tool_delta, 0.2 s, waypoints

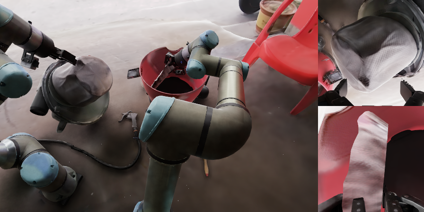R 47 742 766, -50 82 29, 70 57 -42, 27. L -371 548 621, 17 88 45, -94 0 35, 87. Camera 975, 0 81 59, 100 0 0

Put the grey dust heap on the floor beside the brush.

R500492477503500500474
